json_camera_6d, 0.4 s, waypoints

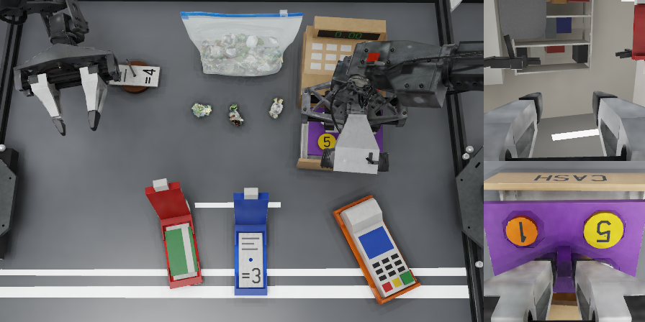R 172 -54 791, 9 29 95, -99 -5 11, 10. L -253 -55 743, 19 97 -12, 98 -18 6, 39. Camera 826, -1 -28 -96
{"right": {"position": [0.172, -0.054, 0.791], "rotation": [-0.080, 0.956, -0.282, -0.992, -0.049, 0.113], "gripper": 0.010}, "left": {"position": [-0.253, -0.055, 0.743], "rotation": [-0.036, 0.134, 0.990, 0.981, -0.183, 0.061], "gripper": 0.039}}

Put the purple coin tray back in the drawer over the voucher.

{"right": {"position": [0.174, -0.042, 0.810], "rotation": [-0.071, 0.957, -0.281, -0.992, -0.038, 0.119], "gripper": 0.000}, "left": {"position": [-0.253, -0.055, 0.743], "rotation": [-0.036, 0.132, 0.991, 0.981, -0.183, 0.060], "gripper": 0.040}}
